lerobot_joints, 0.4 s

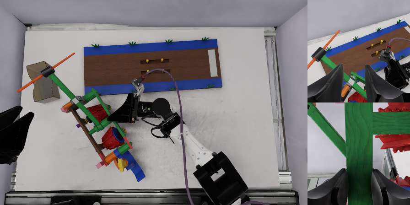R joints 36 130 77 49 -50 88, 349 135 150, 7 100 -3, -1 -3 -100, 28. L joints 10 67 89 -28 36 -2, 340 264 444, 89 -44 -9, -43 -90 9, 23. Camera 310 -6 841, 13 -1 -99, 0 -100 1
{"right_j1.pos": 35.7, "right_j2.pos": 129.8, "right_j3.pos": 76.9, "right_j4.pos": 48.7, "right_j5.pos": -49.7, "right_j6.pos": 88.0, "right_grip.pos": 32, "left_j1.pos": 9.9, "left_j2.pos": 67.5, "left_j3.pos": 89.1, "left_j4.pos": -27.8, "left_j5.pos": 35.7, "left_j6.pos": -1.9, "left_grip.pos": 27}

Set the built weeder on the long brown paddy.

{"right_j1.pos": 31.5, "right_j2.pos": 114.6, "right_j3.pos": 63.4, "right_j4.pos": 50.2, "right_j5.pos": -39.4, "right_j6.pos": 89.8, "right_grip.pos": 0, "left_j1.pos": 9.9, "left_j2.pos": 67.5, "left_j3.pos": 89.1, "left_j4.pos": -27.8, "left_j5.pos": 35.7, "left_j6.pos": -1.9, "left_grip.pos": 28}
